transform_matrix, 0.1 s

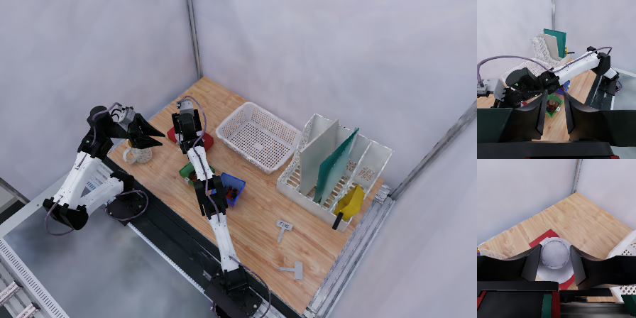R 391 299 164, 58 77 -28, 80 -61 0, 61. L 174 185 355, 58 -82 0, -82 -58 -1, 30. Camera -169 -454 1235, 43 35 -84, 63 -78 0
right matrix: 0.170 0.796 0.581 0.391 0.217 -0.606 0.766 0.299 0.961 -0.004 -0.276 0.164; gripper: 0.061
left matrix: -0.012 -0.817 0.576 0.174 -0.004 -0.576 -0.817 0.185 1.000 -0.012 0.003 0.355; gripper: 0.030

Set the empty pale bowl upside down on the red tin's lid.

right matrix: 0.158 0.799 0.581 0.395 0.213 -0.602 0.770 0.299 0.964 0.002 -0.265 0.165; gripper: 0.020
left matrix: -0.012 -0.813 0.582 0.175 -0.005 -0.582 -0.813 0.186 1.000 -0.012 0.003 0.353
